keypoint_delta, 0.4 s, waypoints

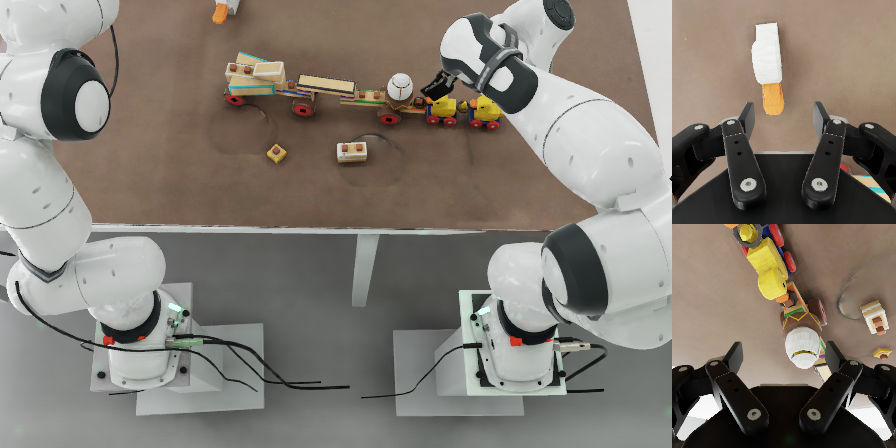R 202 1007 721, -40 88 26, -54 1 -84, 86. L -264 1014 959, 6 97 23, 95 1 -31, 58. Camera 1153, 0 93 36, 100 0 0

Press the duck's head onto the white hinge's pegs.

R506487501505503502500502495 L496516534499498512496499499
